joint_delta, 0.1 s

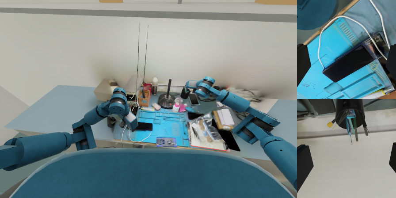R joints 154 -72 23 80 24 -79 65, 701 -346 227, 67 -11 -74, 16 99 0, 72. L joints -123 -97 156 -111 -34 126 138, 371 136 176, 0 0 -100, 68 73 0, 72. Torso joints 296. Base. Head 0 48. Camera 57 2 782, 67 2 -74, 2 -100 -1

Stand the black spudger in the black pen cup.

done
